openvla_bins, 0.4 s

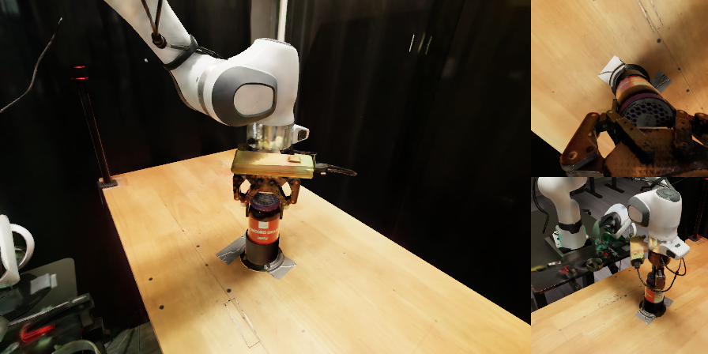R -3 85 591, -6 89 45, -100 -6 0, 71. Camera 472, 5 -88 -47

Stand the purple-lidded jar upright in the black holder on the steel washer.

128 137 133 128 128 128 87
